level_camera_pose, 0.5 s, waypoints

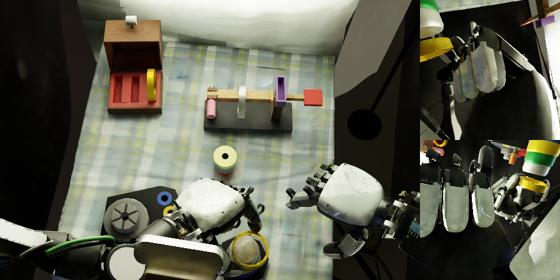R 179 955 294, -68 65 -33, 61 25 -75, 79, tips 40 125 69, 42 19 77, 27 75 4, 41 71 -10, 53 70 -27. L 55 914 244, 65 68 -33, 46 0 89, 58, tips 16 -113 83, 17 -29 86, 19 -74 17, 37 -73 8, 51 -74 -6. Camera 1016, 0 90 43, 100 0 0
R545739323432565467561525425079t500500500i500500500m500500500r500500500l500500500 L514728311565568467546500589058t500500500i500500500m500500500r500500500l500500500

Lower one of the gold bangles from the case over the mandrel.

R545739323431565467561526425077t500501500i500499500 L512730312561573469546499589051t500499500
